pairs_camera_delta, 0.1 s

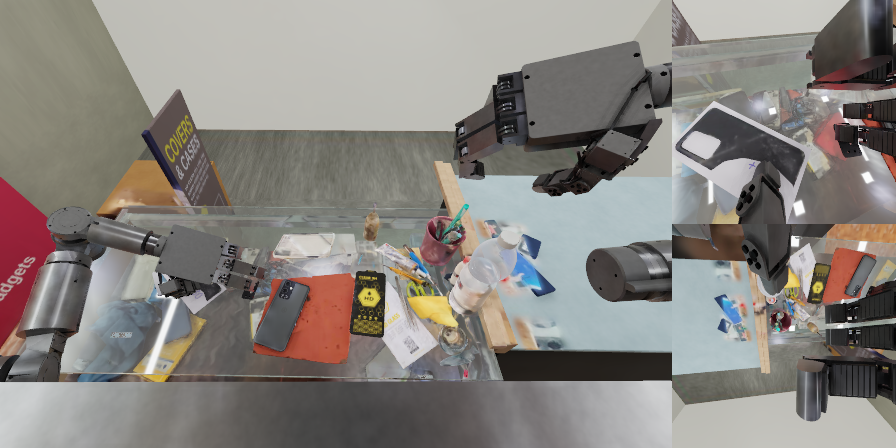R 252 -78 418, 17 46 87, 78 48 -40, 61, tips -59 -57 143, -75 -126 141, -52 -147 140, -6 -90 64. L -269 125 676, -23 44 87, 94 -14 32, 96, tips -61 61 142, -78 163 130, -61 198 127, -11 105 32. Base. Head 0 50. Camera 632, 0 -64 -77

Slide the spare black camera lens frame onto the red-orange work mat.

R: position x=+0 y=+0 z=+0 grip=+2 thumb thumb_x=+0 thumb_y=+0 thumb_z=+0 | L: position x=-2 y=+6 z=-5 rotation rx=+0.2 ry=+0.0 rz=-0.1 grip=+2 thumb thumb_x=+0 thumb_y=+0 thumb_z=+0 middle middle_x=+0 middle_y=+0 middle_z=+0 ring ring_x=+0 ring_y=+0 ring_z=+0 | base forward=+0 left=+0 turn_left=+0.0
